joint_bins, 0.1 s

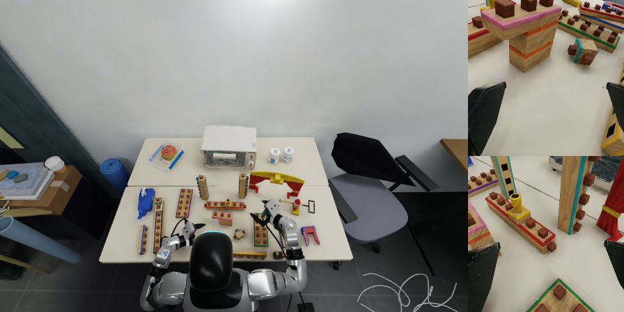R joints -18 -47 -16 -16 38 42 45, 319 -168 122, 66 67 -34, 70 -71 -4, 82. L joints -3 39 3 -29 -33 36 -46, 234 65 59, 39 -88 -28, -87 -45 20, 82. Camera -111 -44 1030, 63 -2 -78, -2 -100 1

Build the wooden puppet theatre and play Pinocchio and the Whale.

124 125 133 132 124 132 125 255 117 132 120 130 129 127 118 234
